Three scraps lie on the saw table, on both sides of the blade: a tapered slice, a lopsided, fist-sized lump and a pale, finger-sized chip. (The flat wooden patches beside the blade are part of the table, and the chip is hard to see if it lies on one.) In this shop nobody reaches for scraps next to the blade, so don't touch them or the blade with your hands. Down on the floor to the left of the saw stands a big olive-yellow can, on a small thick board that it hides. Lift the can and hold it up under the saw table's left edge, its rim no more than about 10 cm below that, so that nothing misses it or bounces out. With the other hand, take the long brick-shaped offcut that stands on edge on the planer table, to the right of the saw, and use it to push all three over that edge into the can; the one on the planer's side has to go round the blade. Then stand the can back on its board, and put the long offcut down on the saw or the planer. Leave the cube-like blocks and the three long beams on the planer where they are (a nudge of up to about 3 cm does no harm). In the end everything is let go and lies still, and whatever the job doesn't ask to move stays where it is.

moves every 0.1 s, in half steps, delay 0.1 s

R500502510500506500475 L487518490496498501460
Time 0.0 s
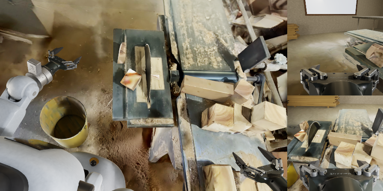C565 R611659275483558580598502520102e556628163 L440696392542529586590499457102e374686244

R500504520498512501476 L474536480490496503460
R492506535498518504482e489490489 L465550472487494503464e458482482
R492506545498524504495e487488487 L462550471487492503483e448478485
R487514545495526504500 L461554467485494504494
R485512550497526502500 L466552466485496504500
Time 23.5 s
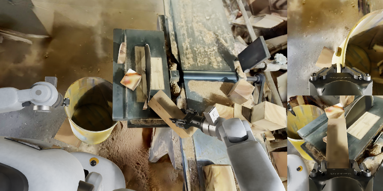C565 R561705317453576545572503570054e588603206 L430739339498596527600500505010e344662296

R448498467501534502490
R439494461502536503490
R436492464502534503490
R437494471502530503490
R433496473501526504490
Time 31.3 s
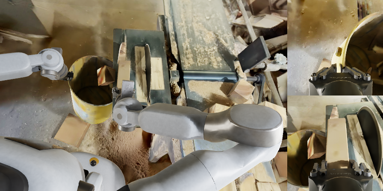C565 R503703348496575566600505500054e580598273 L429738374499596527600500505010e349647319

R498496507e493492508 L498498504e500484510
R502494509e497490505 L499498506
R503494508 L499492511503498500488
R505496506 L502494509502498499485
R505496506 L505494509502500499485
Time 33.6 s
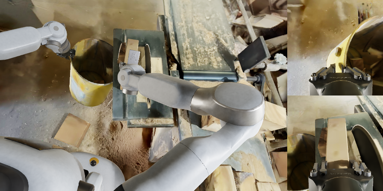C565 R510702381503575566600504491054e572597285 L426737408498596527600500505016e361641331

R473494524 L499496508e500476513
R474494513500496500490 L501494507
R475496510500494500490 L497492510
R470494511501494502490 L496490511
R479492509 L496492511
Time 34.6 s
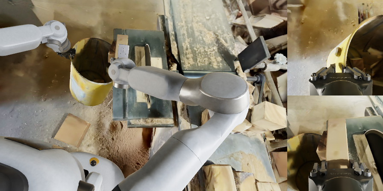C565 R498703386498575566600504499054e565597292 L427737408498596527600500505016e362636334

R491492507502498499490 L497492510
R492492509 L497492510e502480509
R499494508 L497492510e502480509
R503494508 L499490511
R505494506 L500488516
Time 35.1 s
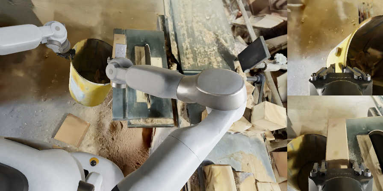C565 R495702386497575566600504500054e564596294 L426738407498596526600501504016e362634335

R505494506 L501486514
R505494506 L500490513
R504494505 L500490513
R502494503 L500490513
R500496503 L500490513
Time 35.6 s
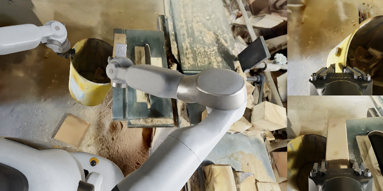C565 R496702386497575566600504500054e564596294 L426737408498596527600501505016e362634335

L500490513
L500490510
L502494506
L501496502
L501498502
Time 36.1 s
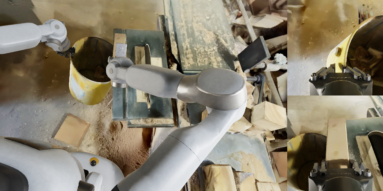C565 R496702387497575566600504500054e564596293 L426736409498596527600500505016e361634335

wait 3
R517502499 L492514486
R534504498 L483530472
R544510498 L474548457
R543516497 L471558447
R528518496 L471558444
R519522498 L475556446
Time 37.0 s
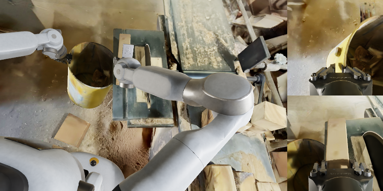C565 R503702387497575566600504500054e567596290 L421744402498596528600500506016e357635331

R506518495 L476552450
R503512495 L475552449
R502506496 L474554447
R502506496 L472556445
R502506496 L472556445
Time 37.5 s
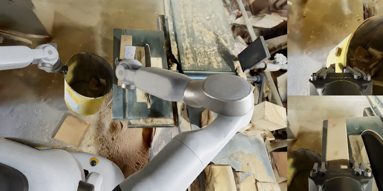C565 R504704387497575566600504500054e567596290 L416755393499596528600500506016e352638327

R502506496 L472556445
R502506496 L472554445
R502504496e497492502 L472554445
Re495490504 L471556444
L471556444
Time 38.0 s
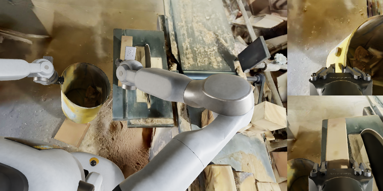C565 R505705386497575566600504499054e567596290 L409769381499596528600500506016e349642322

L468556443
L467556445
L465556446e489524473
L465556446e491526472
L465556446
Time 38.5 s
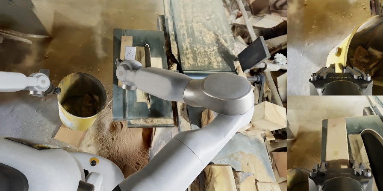C565 R505705386497575566600504500054e567595290 L403781370499596528600499505016e347646317

L468554446
L471554447
L470556442
L467558439
L466558438
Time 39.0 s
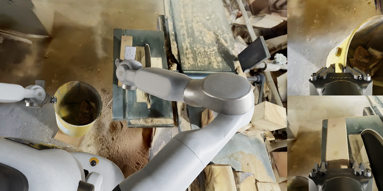C565 R505705386497575566600504500054e567595290 L397793360499596529600499506016e346651313

L467558445
L472558451
L476556460
L478554466e514534476
L477554470e513534475
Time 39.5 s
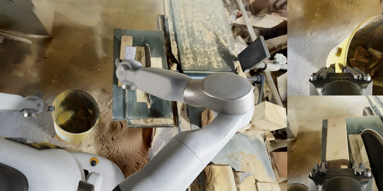C565 R505705386497575566600504500054e567595290 L392806352499596528600499506016e349657310

L471554472
L457544475
L446534479
L437530481
L436532479
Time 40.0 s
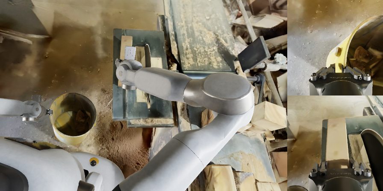C565 R505705386497575566600504500054e567595290 L386815350500596529600498506016e351662306

L443532476
L451532473
L465524472495502504486
L467524470495502504487
L465524472495502504488
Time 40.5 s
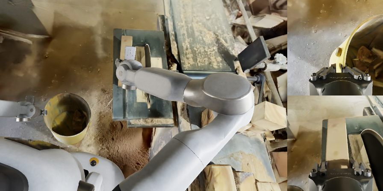C565 R505705386497575566600504500054e567595290 L377820351500596529600499506013e352664304

L464524470495502504488
L469518471495502504489
L472516471
L472518471e498510484
L472518471e499510483
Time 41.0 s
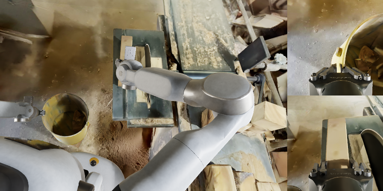C565 R505705386497575566600504500054e567595290 L373822351500596529600499506010e353665303

L474518470
L475516471
L477516470
L479516470
L484514470
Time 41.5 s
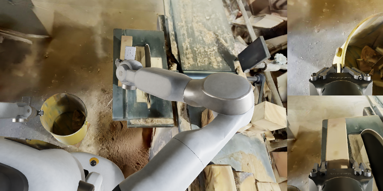C565 R505705386497575566600504500054e567595290 L370824351499596529600499507008e354667302

L487512470
L488510469
L488510469
L488510469
L488510469
L488510469
L492508473
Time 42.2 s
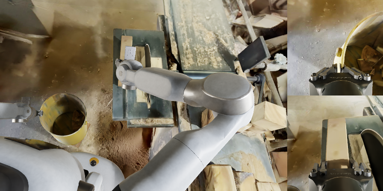C565 R505705386497575566600504500054e567595290 L369825349499596528600499506007e354667302

L496504488
hold
hold
R500502500 L499506498
R500504500 L499510498
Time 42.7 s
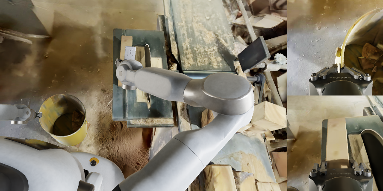C565 R505705386497575566600504500054e567595290 L369825347498596527600500506006e354667301

R500504500500500500529 L500508497500500500540
R500504500500500500529 L505506496500500500540
R502508496497500500524 L498504494498500501540
R503514490497500500508 L489502496500500503524
R503512490 L486502495500500503511
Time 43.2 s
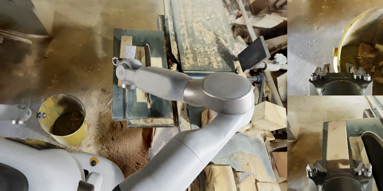C565 R504703388497574567600505500081e567595290 L370826347500596527600499505048e355668301

R503514490 L486502495
R501516489 L487504493
R504514489 L485502494
R504514489 L485502494
R502496480 L489482489
R502480470 L489460486
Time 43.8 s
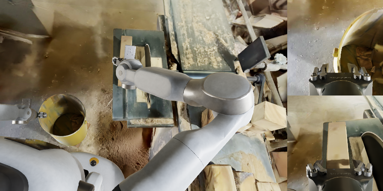C565 R504703388497573568600505500081e567594290 L370826347500596528600499505055e354667301

R504454459 L498432481
R502438450 L510414474
R498430448 L514408469
R496430447 L516408465
R498446456 L512426470e451448483
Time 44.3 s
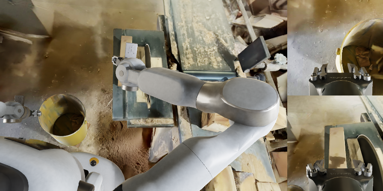C565 R505690380497574567600505499081e572587283 L368808345498596528600500506055e340653302

R500460464 L510444477e464462480
R501486476 L503474478
R501500489 L496496485
R503510490 L491504489
R504510492 L490504490
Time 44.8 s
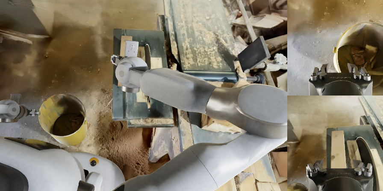C565 R504680374497573568600505500081e574581277 L371796342500596528600499506055e332644300

R504510492 L490504490
R504510492 L490504490
R502510493 L488504491
R502510493 L488504491
R502508493 L491504492
R502508493 L492504493
R502508493 L492504493
R502508493 L491502495
R502508493 L492502493
R502508496 L492504493
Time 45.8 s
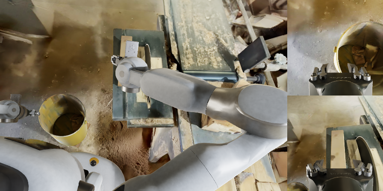C565 R504680374497574567600505500081e575581277 L371796341499596528600499505055e332645299

R500506497 L491504495
R502504499 L491504495
R502504499 L492502493
L492502493
L491504495
L491504495
L491504495
L491504495
L491502495
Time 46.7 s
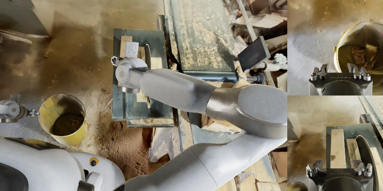C565 R504681373497574567600505500081e575582277 L371796341499596528600499505055e332645299

L495502497
L496502495
L496502495
L498502497
L496502498
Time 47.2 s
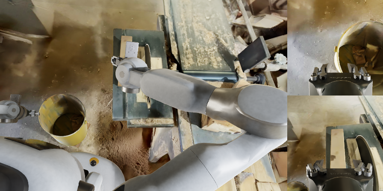C565 R505681373497574567600505500081e575582277 L370796341499596528600499505055e332645299

hold
hold
hold
hold
hold
